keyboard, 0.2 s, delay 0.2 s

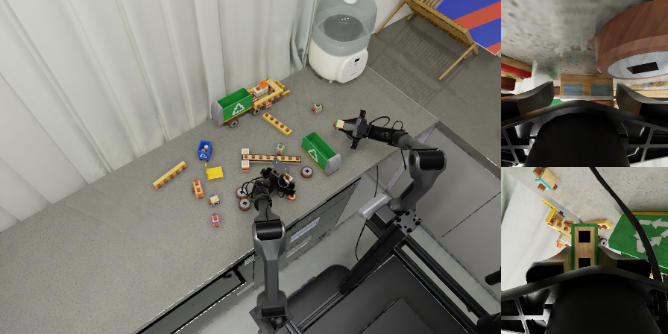R 392 1174 925, -78 40 48, -27 48 -83, 31. L 141 1279 731, 53 62 58, -75 2 67, 83. Camera 1302, 0 85 52, 100 0 0

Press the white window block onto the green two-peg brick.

R> x31
